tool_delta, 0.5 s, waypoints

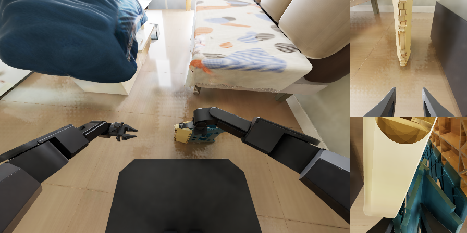R 135 570 241, 16 99 6, -1 -6 100, 25. L -246 595 233, 96 28 -1, -1 0 -100, 33. Base. Camera 809, -1 86 51, 100 1 0

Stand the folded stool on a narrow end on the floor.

R507501509500500499475 L500500501499500500501
